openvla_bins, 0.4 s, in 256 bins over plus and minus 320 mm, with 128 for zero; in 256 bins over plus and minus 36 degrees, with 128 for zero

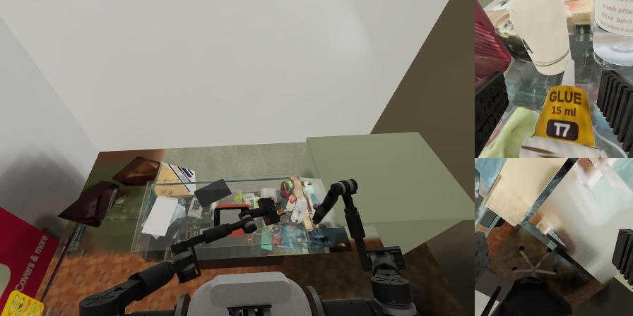R 446 322 1246, 2 64 77, 71 -55 44, 80. L 254 298 1338, 78 3 62, 30 85 -43, 58. Camera 1268, -2 -64 -77

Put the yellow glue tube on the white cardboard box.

128 128 128 128 128 128 255 128 130 130 129 128 131 146
